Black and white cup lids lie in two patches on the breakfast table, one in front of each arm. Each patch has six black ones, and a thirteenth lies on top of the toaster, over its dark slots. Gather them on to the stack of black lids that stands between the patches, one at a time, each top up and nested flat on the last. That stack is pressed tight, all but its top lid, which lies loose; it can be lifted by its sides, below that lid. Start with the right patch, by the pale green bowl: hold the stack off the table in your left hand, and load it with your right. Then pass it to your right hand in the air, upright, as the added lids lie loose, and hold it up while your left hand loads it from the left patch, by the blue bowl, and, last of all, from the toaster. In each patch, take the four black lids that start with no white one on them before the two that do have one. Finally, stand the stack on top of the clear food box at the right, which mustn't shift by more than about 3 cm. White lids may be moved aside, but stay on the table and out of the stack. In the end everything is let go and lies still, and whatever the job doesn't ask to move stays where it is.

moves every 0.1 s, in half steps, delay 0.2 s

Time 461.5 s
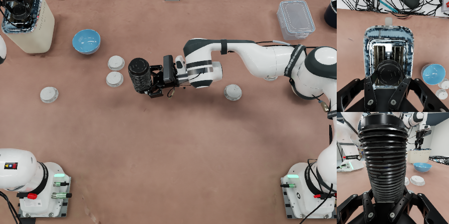C568 R462739383404526499499500600085e622682360 L328714462500600501600500506074e363626348

L526418478
L539424471
L558440459
L571456444494498501490
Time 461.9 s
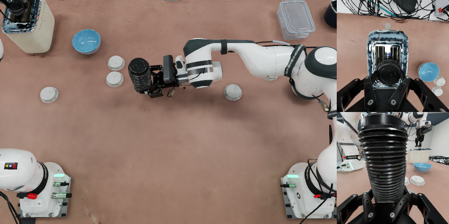C568 R462739383404526499499500600085e622682360 L330707462501600502600499506074e363623346

L559472443494496503490
L559478437494494505490
L556482434495494508490
L562484431497494508490
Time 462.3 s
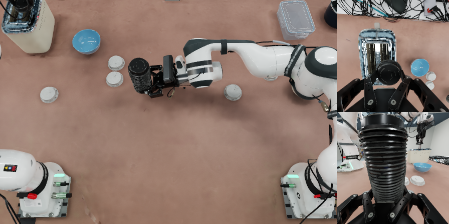C568 R462739383404526499499500600085e622682360 L340701459503600502600496504074e367618342

L549486440497496508490
L551484438499496508490
L553484438499496508490
L562484435499496508490
